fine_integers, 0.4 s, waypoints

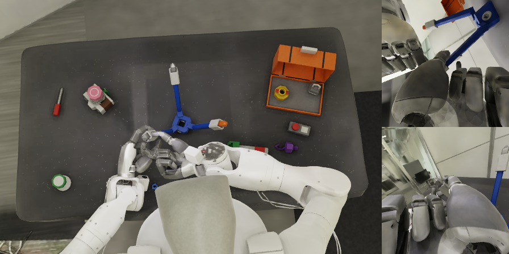R 382 124 205, 64 70 33, 54 -71 46, 35, tips -49 -76 197, -46 -116 195, -23 -77 97, -4 -81 91, 15 -88 82. L 409 108 125, 51 -86 -8, 86 51 -3, 34, tips -46 76 198, -43 119 197, -21 75 100, -1 76 94, 18 83 84. Camera 75 26 1538, 24 -2 -97, -10 -100 0
38193,12391,20473,-13183,-10438,-23321,3485,-4948,-7557,19651,-4576,-11635,19537,-2311,-7749,9686,-357,-8056,9079,1541,-8762,8195,40863,10839,12496,8302,15011,-8014,3355,-4556,7624,19774,-4345,11851,19710,-2054,7527,10046,-97,7601,9435,1817,8276,8442

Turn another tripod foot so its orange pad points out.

38597,12900,20647,-13165,-10428,-23334,3718,-4948,-7571,19649,-4561,-11595,19525,-2312,-7749,9686,-358,-8057,9078,1541,-8762,8194,41242,10317,12509,8286,15009,-7987,3607,-4555,7636,19771,-4328,11801,19696,-2056,7531,10041,-100,7605,9430,1817,8276,8442
